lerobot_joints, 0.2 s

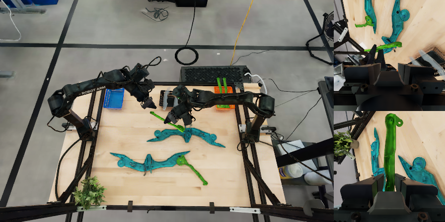R joints -16 103 72 -15 -34 -145, 40 15 164, -37 70 -61, 64 -29 -71, 16. L joints 32 91 78 -46 33 -11, 104 80 220, -27 -65 -71, 76 31 -57, 34. Camera -299 12 1035, 42 0 -91, 1 -100 1
{"right_j1.pos": -16.4, "right_j2.pos": 103.3, "right_j3.pos": 71.8, "right_j4.pos": -14.6, "right_j5.pos": -34.1, "right_j6.pos": -145.1, "right_grip.pos": 19, "left_j1.pos": 31.8, "left_j2.pos": 91.3, "left_j3.pos": 77.7, "left_j4.pos": -46.1, "left_j5.pos": 33.0, "left_j6.pos": -11.1, "left_grip.pos": 43}

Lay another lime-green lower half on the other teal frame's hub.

{"right_j1.pos": -16.0, "right_j2.pos": 105.5, "right_j3.pos": 74.8, "right_j4.pos": -17.4, "right_j5.pos": -34.5, "right_j6.pos": -147.4, "right_grip.pos": 0, "left_j1.pos": 31.7, "left_j2.pos": 97.5, "left_j3.pos": 84.7, "left_j4.pos": -55.0, "left_j5.pos": 36.3, "left_j6.pos": -0.3, "left_grip.pos": 43}
